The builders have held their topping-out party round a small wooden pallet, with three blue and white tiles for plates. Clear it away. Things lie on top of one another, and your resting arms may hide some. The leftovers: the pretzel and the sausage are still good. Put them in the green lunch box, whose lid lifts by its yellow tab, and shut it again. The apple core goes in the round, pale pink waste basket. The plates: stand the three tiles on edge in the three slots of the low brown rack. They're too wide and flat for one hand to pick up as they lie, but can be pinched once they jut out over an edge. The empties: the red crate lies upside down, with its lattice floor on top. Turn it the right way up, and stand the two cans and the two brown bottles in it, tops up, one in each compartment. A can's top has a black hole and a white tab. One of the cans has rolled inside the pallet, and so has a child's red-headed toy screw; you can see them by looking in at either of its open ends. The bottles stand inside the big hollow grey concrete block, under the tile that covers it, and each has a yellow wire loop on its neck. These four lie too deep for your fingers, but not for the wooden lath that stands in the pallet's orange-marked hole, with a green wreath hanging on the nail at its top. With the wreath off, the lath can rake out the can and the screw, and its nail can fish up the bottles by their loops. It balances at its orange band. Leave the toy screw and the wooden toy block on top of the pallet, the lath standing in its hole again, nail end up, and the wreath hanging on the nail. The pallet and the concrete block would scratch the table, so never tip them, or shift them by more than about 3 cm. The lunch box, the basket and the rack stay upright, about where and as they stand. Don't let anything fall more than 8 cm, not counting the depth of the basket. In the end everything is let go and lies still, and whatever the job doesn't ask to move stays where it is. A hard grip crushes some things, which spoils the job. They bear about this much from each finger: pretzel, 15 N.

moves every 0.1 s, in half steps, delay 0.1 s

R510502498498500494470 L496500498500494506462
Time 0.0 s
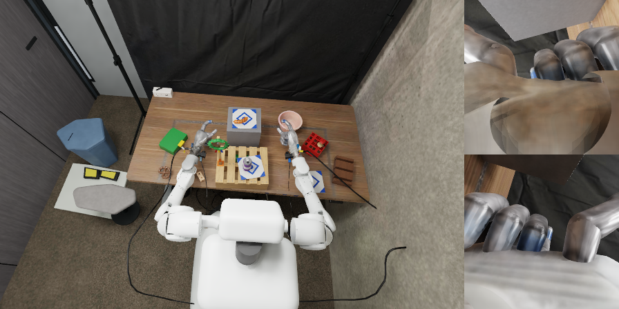C561 R569797459416477549467451419086e603779314 L474802460590482539471543586085e428780322

R518502497495498488470 L490500496503488512462
R534502494495498480491 L484502491503480518488
R542502494493498474500 L479504487503474524500
R546504492493498472500 L481504483503472526500
R544502492493498474500 L483504483503472526500
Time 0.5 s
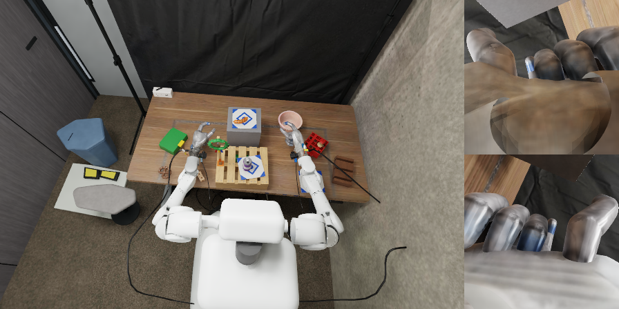C561 R578798458412496548459453422064e611774312 L468802459581498558446532578057e427780317

R544504492491498474500 L481506483503474526500
R546504492491498472500 L479506485503474526500
R546502492493498472500 L473508487501474528500
R544504492493498472500 L473510489499476528500
R542506492491496472500 L467512490497478530500
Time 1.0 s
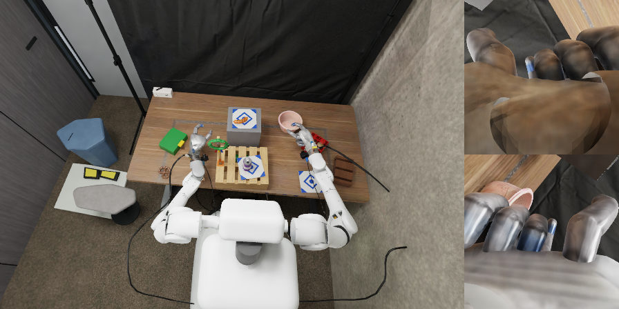C561 R589800456414521546450458424064e621765310 L461803457564515576423513562057e426781313

R542504492491496472500 L461514490497480530500
R544500494493498472500 L457514490496480532500
R544500494493498472500 L458516492494480534500
R542502494493496474500 L458514492496480534500e519510489
R542502494493496474500 L458514494496480532500e527514489
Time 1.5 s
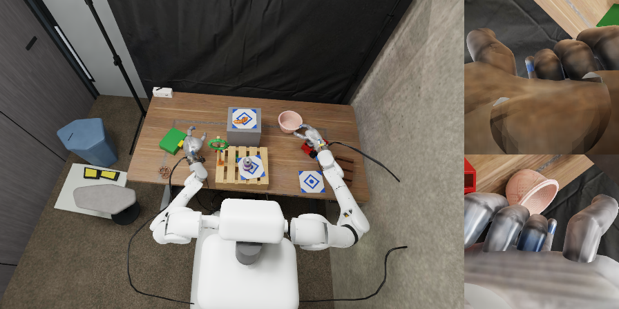C561 R601801454421545541442466426064e628757310 L450806455541534585413488547057e427782312

R542504494491498472500 L452520492493478528500
R542502494491498472500 L450520492493478530500
R540500494491496472500 L454516494496478532500e532512500
R542502494491496472500 L458516494496480532500e542516500
R542502494493496474500 L454524492491478530500
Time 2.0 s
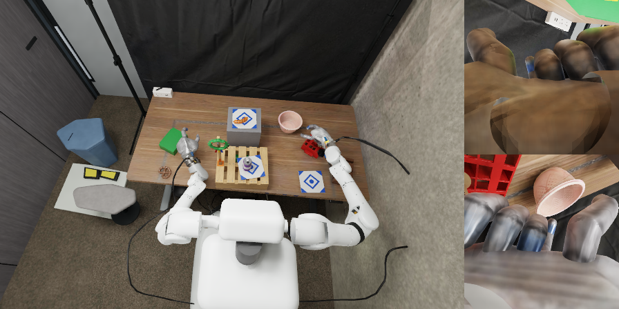C561 R611802453432564536437474427064e632749311 L439808454515544588412465533057e432784312

R542504492493498474500 L452524492489478531500
R542506492491498472500 L462514496485484531500
R540504494491496472500 L468512498479486531500e518504505
R540502494491496474500 L470508497475490529500e514504503
R542504494491498474500 L472514493473488523500
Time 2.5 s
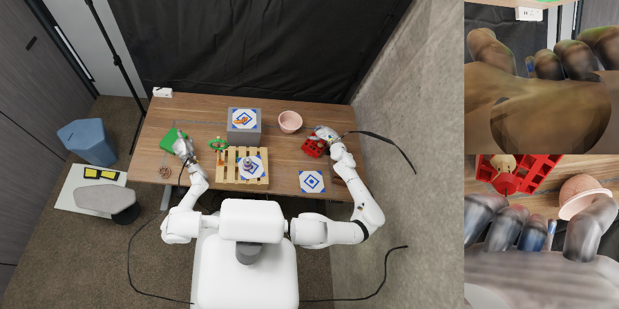C561 R623804451451583528433485427064e635743312 L428813452486560579422444528057e435784315

R544504494493498474500e500496504 L472508493473490525500
R542504494493498474500e500500504 L480502497473494525500
R538504494493498476500 L482500501475494523500
R532504494493498480500 L486498501479496519500
R524502497493500484500 L490496502483496517500
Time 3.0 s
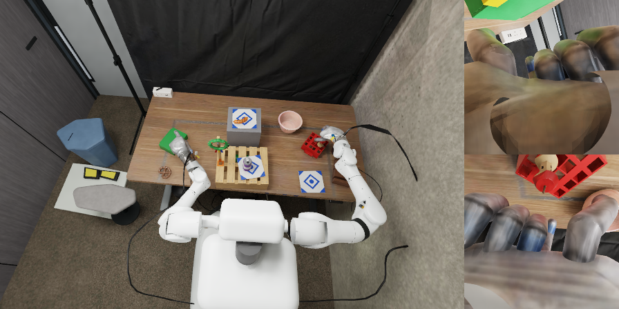C561 R633805449469593521432494426064e635741313 L422816450468572562431438537057e432782319

R514502497496500490500 L494494502490498510500
R510500498498498492500 L498496504494500506500
R514500497498498492500e496512498 L496500500494500504500e510504498
R514500497498500492500e494516498 L496498500496500504500e514508495
R514502497498500494500 L496512496494498502500
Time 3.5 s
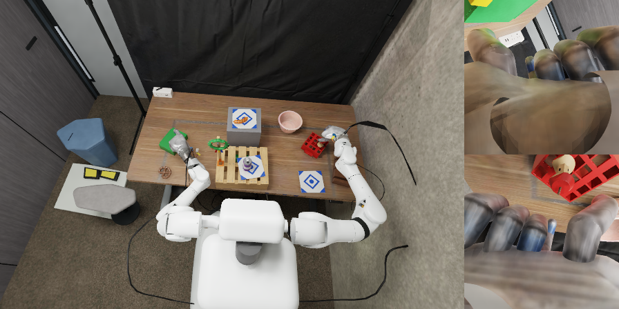C561 R636805449476595519433498426064e635741314 L421814451464573559435436540057e431781322

R516504497498500492500 L496510496494498504500
R516502497498500492500 L496502500494498504500
R510502498498500494500
R506500500 Le510506496
Le512508491
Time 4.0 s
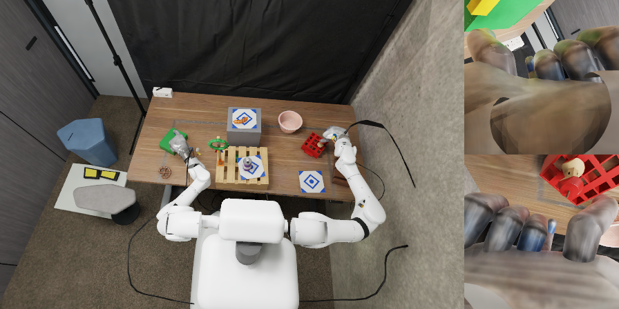C561 R638806448481597517433500426064e635742314 L420814451461573556436435541057e431781322

L500510496
L500504496
hold
hold
hold
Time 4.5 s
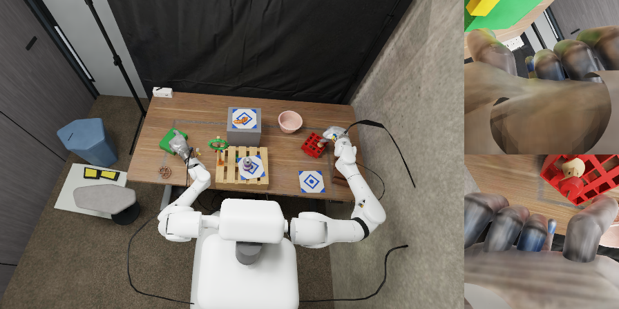C561 R638806448481597517433500426064e635742314 L420816450462574555436436541057e432781322

hold
hold
R502516500
R502530500500496500500
R498538498500494502500
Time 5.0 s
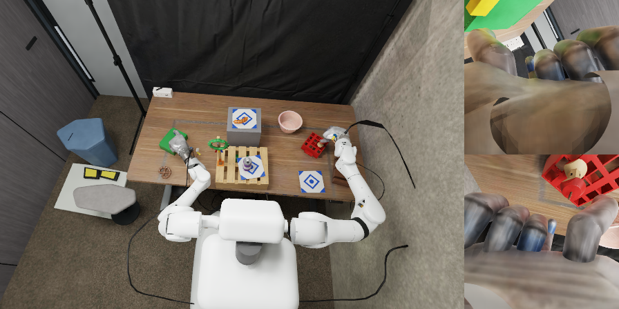C561 R639809448481597517434500425064e634743314 L420816450462574555435436541057e432782321

R500534498
R500530498498498500500
R498524498
R498518502500496502500
R498516502e492518500
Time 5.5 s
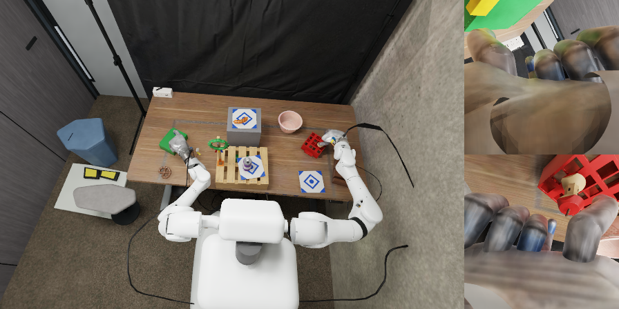C561 R639815448480597516436500423064e633745315 L420816450462574555435436541057e432782321

R500516500e492518500
R498518498
R500512500
R498506500
R496502500
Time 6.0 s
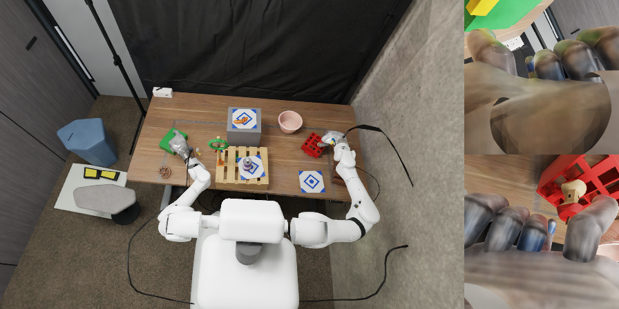C561 R639818448480597516437499423064e632747315 L420816450462574555435436541057e432782321

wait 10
R498500500
hold
hold
hold
hold
R500500500500500500460
R500500500500500500460
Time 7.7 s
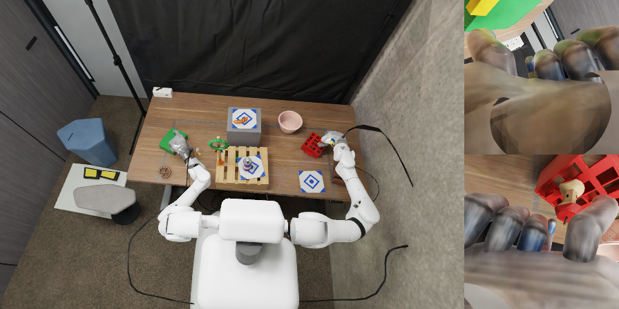C561 R639818448479597516437499423036e632747315 L420816450462574555435436541057e432782321

R500500500500500500463
R500500500500500500469
R500500500500500500469
R500500500500500500469
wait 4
R500482500
R500464500
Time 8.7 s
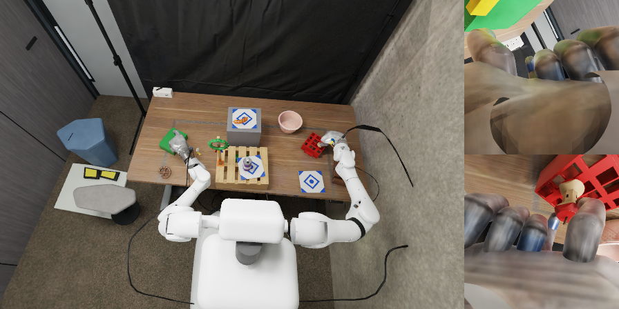C561 R638816448479596516437499423034e632747316 L420816450462574555435436541057e432782321

R483444519
R462436536500502500490
R442452549
R438474553502500502490
R438490549500502504490
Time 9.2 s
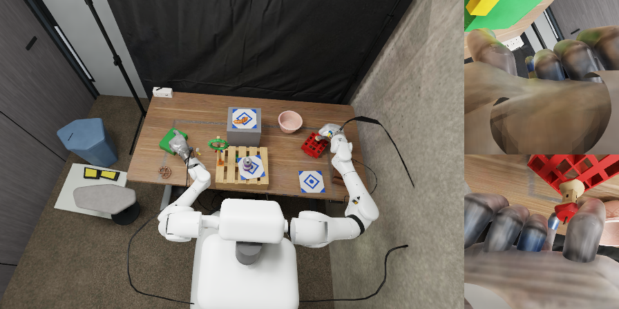C561 R629807456479596516436499424034e630747321 L420816450462574555435436541057e432782321

R463494532
R468494534500502500490
R464496544498504498490
R443494555500504500490
R466492536
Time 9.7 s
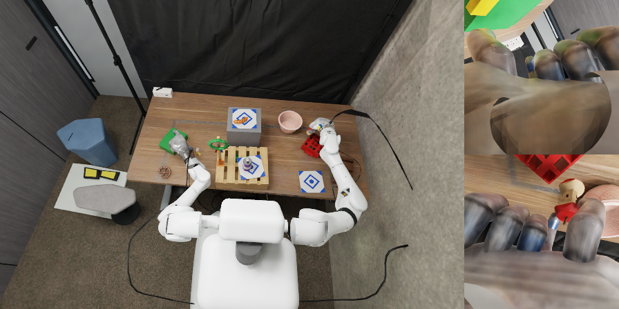C561 R618806466479596516433498425034e623751332 L420816450462574555435436541057e432782321

R470496536498502498490
R468498548496504496490
R447494559498504498490
R470494537
R474496535498504498490
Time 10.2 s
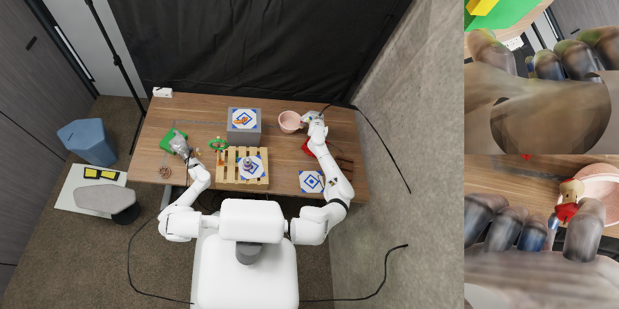C561 R608805476480597516432498427034e613751344 L420816450462574555435436541057e432782321

R470498545498506496490
R449494559498504498490
R470494537
R485510529504498500490
R488530533508492502490
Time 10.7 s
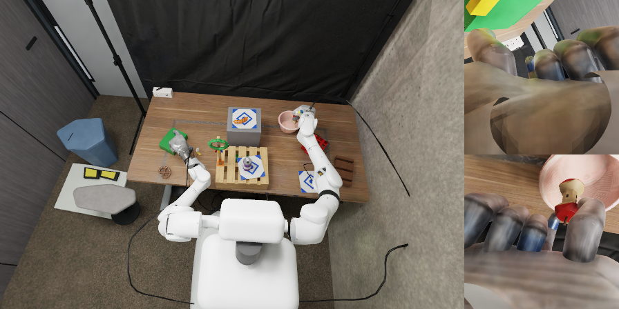C561 R600805486482597516430499428034e603750354 L420816450462574555435436541057e432782321

R485554519504494502490
R500556506
R508554498
R504534496
R504526498
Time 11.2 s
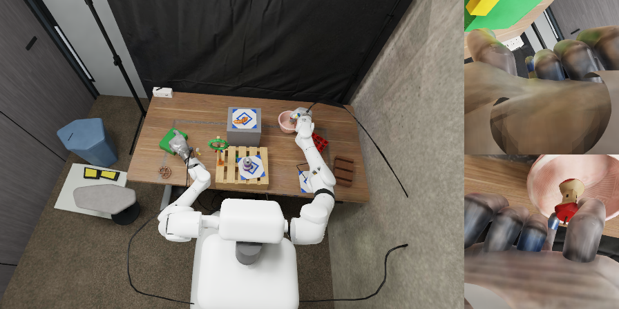C561 R598817489480597517432499427034e598751356 L420816450462574555435436541057e432782321

R502524500
R502526498
R502522500
R502520498
R502516500
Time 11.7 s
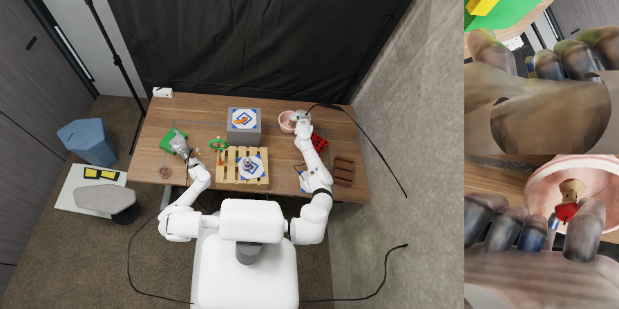C561 R598822489480596517432499426034e595752356 L420816450462574555435436541057e432782321

R502514500
R502514500
R502510500
R502504500
hold
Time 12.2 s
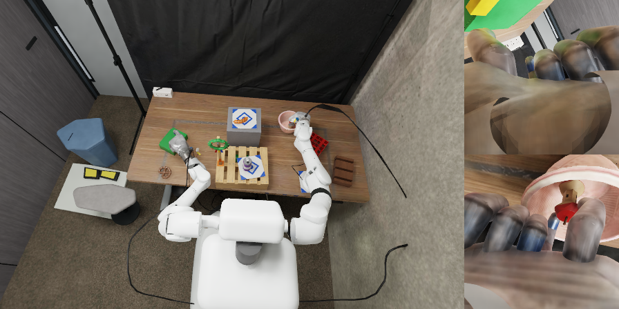C561 R598825489480597517432499427034e594752357 L420816450462574555435436541057e432782321

hold
hold
R500500502500500500526
R500500502500500500526
R500498502500500500521
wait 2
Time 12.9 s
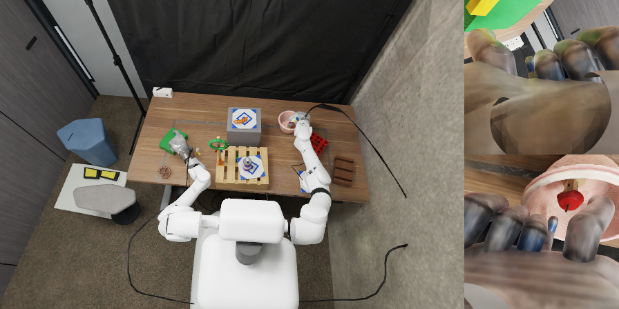C561 R598825489480597517432500427055e594752357 L420816450462574555435436541057e433782321

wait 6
L500516500
L500530500
L500556498
L498572498e550516496
L498552496e540512496
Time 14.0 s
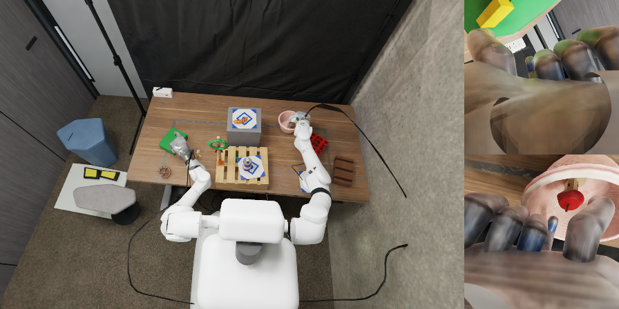C561 R598825489480597517432499427055e594752357 L421823451462573557437435541057e437783321

L490550496
L484552505
L471538513
L461510520
L469452518
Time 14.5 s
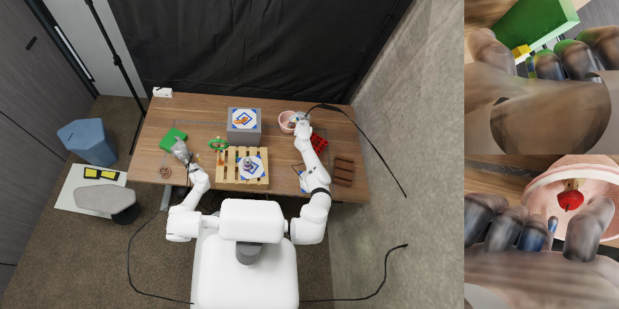C561 R598825489480597517432499427055e594752357 L417834452463575555435436542057e441784322

L480416509
L484400511
L479404513
L465408520
L455410526
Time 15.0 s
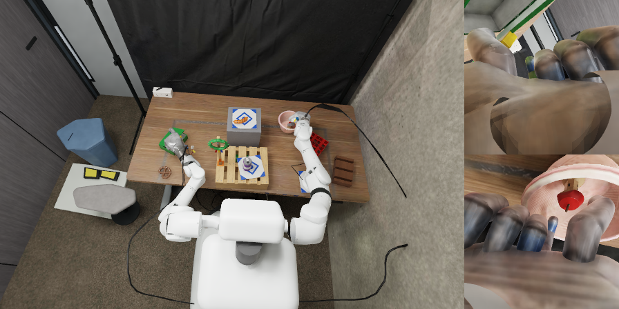C561 R598825489480597517432499427055e594752357 L410812456463575554435437542057e430780323

L444418535
L434424539e467478518
L430440539e477480517
L432458533
L441474527
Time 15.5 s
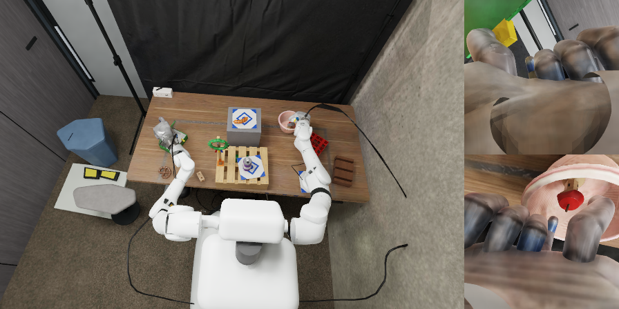C561 R598825489480597517432499427055e594752357 L396799464463574555435436542057e423775327

L449480524
L457486522
L461488518
L475492511
L478494509
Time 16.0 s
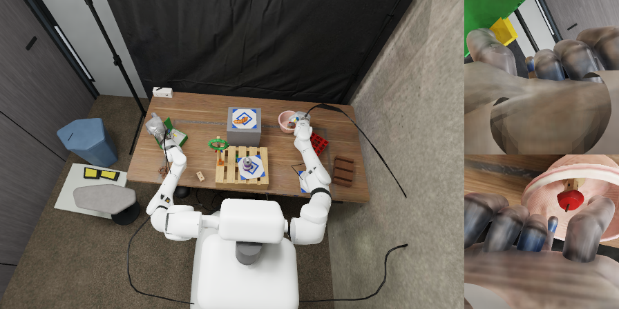C561 R598825489480597517432499427055e594752357 L389797468462574555435436542057e421772330

L480498509
L478496509
L480496509
L480496509
L480496509
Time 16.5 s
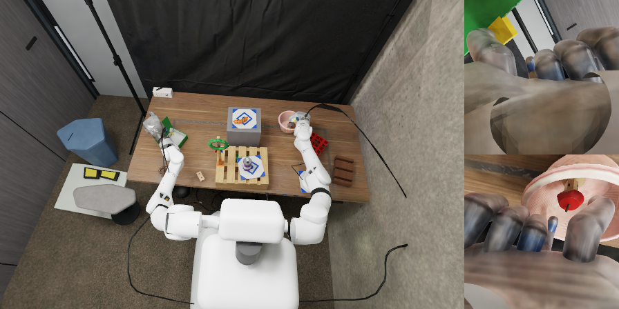C561 R598825489480597517432499427055e594752357 L385797470462574555435436542057e421771332

L482496507
L488496505
L492496502
L496496500
L496498500
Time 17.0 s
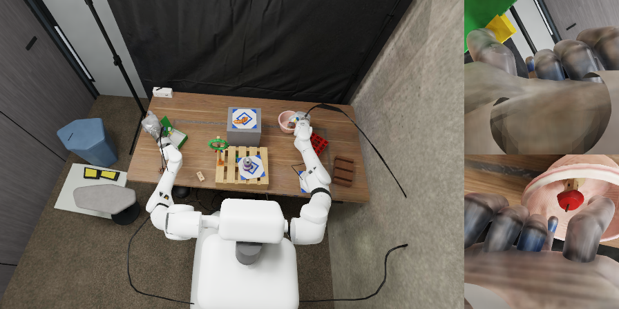C561 R598825489480597517432499427055e594752357 L383797471462574555435436541057e420771332

L496498500
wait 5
R502484498 L506476496502500500520
R502468498 L512454493502500500520
R504442502 L515456477494512502510
R502430502 L518474461488522503500
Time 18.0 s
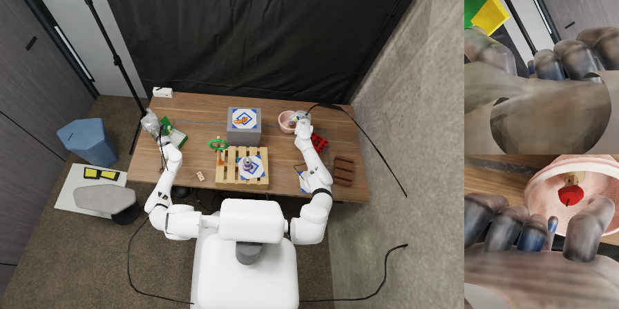C561 R598819488480597516432498427055e597751356 L386791470464575556436437544076e416769329

R500444502 L508490462490518504500
R502442496 L504514460486522507500
R505436488500502502500 L508536454482530505500
R508450494 L498526462486520505500
R507484470502508506500 L496526462486518507500
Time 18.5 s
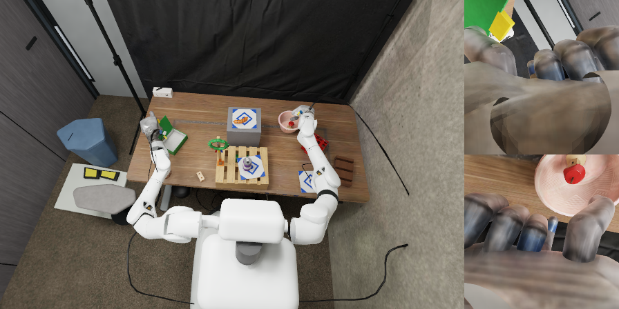C561 R599805486479596518431498428055e605751351 L388793460473580553450441564076e403762315

R511510441500514510500 L506532458484528505500
R510516449498510508500 L500526464488520505500
R506520452500508508500 L496526462486518507500
R509520443503512512500 L508534458482528505500
R514522451500510508500 L498526464486522505500
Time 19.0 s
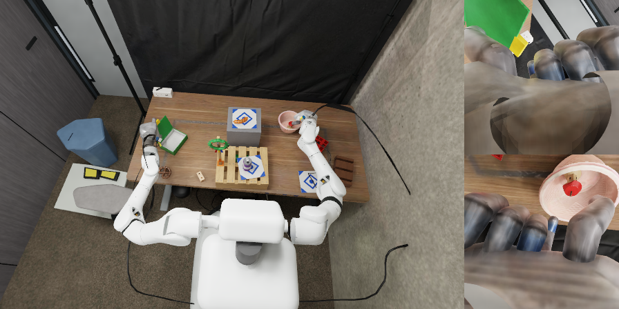C561 R601808475473594520425492435055e610756344 L390799453482585549466448578076e396754308

R512522449498510508500 L492528462486520507500
R511520441500512510500 L502534456484526505500
R512520451500510508500 L496528464486520505500
R510522451500510508500 L492530462486520507500
R513520443500512510500 L502534458484526505500
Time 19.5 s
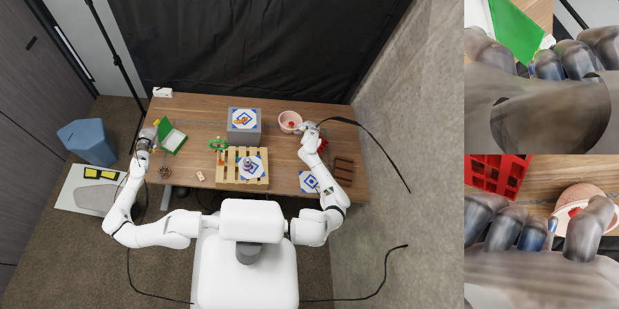C561 R604814461467592522420485443055e614762332 L391806443489590541486457589076e391744304

R514520451500510508500 L496528466486518505500
R514520449500510508500 L494528466486520505500
R513520441500514510500 L502532458484528505500e498496504
R514520451498512508500 L496528466486520505500e502510500
R512520451500510508500 L497524470488516501500
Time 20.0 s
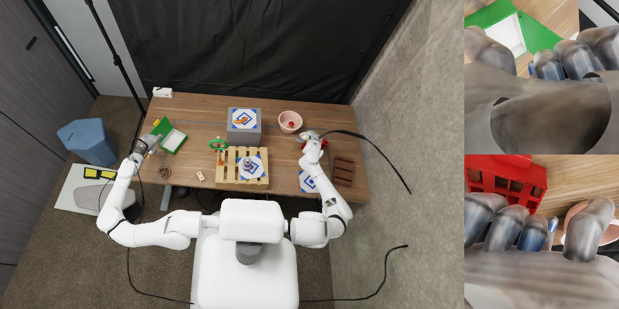C561 R606819449462589525416478451055e616767321 L391813434493595532506469595076e389739305

R513520441502512510500 L502526466486524503500
R512522449498510508500 L499524470488520505500
R512522449498510508500 L497524470486520505500e505508522
R513518443500514510500 L502530464484526505500e508514532
R510520449500512508500 L503520478490518500500
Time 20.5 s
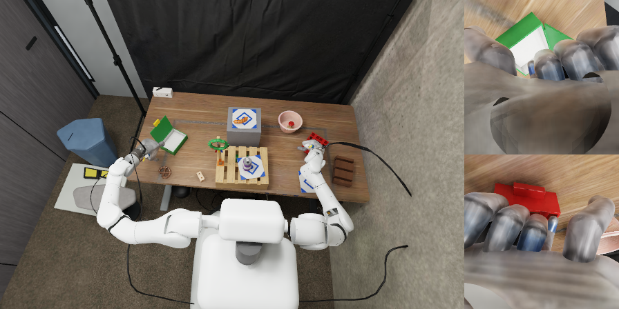C561 R609825436458586529413471459055e615771309 L392820425495598521527481594076e390739311

R510520449500510510500 L503516480490518500500
R513520441501512512500 L506526466484526503500
R514520449500510508500 L503520474488520503500
R514520453500510506500 L503512486492518502500
R512516451500512508500 L505520478488522503500e514510543
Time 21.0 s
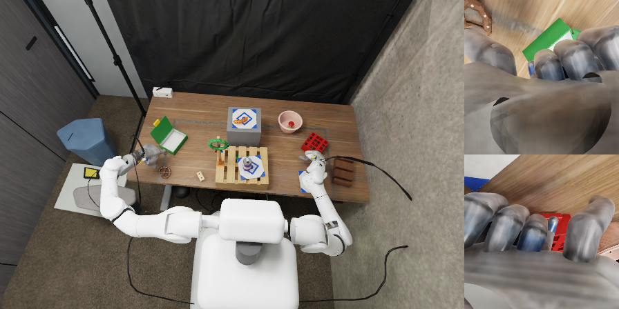C561 R611829425454582533413465466055e614775299 L392825418495599513543491590076e391740318

R512518449498512508500 L509520478488520501500e516510545
R509510470500506504500 L512502501496508498500
R509508478500504504500 L508500504498504498500
R507508478500506504500 L504508494496506500500
R507508476500506504500e481512475 L506508492496506500500
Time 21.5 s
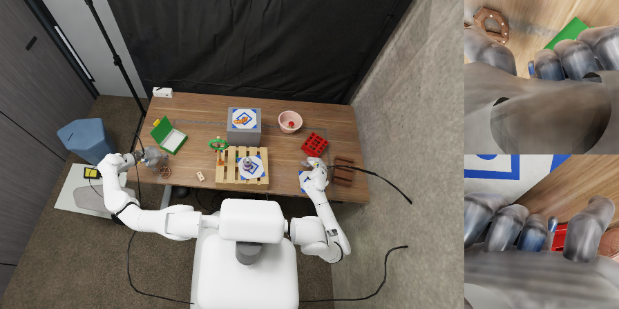C561 R613832417452580536413460472055e611777291 L393828414495600506552498585076e393741325

R505506480e483510479 L506504496
R503506482500504502500 L504506494498504500500
R505504484500504502500 L502510492
R505504486 L504508496498504500500
R507504486500504502500 L504508496
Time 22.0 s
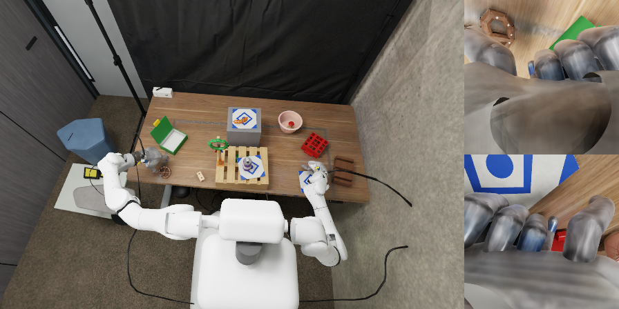C561 R613834413451579537413458474055e608779287 L393829413495600505555499583076e394740327

R503502488 L504506496498504500500
R502500492 L504504496
R502498498 L504502500
L504504500
L502504498
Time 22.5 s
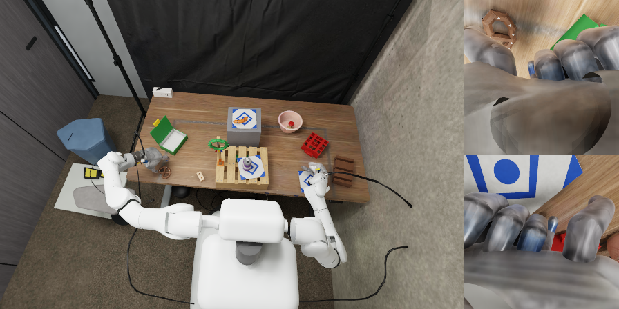C561 R614834411451578537413457475055e608779285 L394829413495600505556499583076e394740328

L502506496
L502504498
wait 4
R500510498500500500494
R500518498500502500494
R500522496
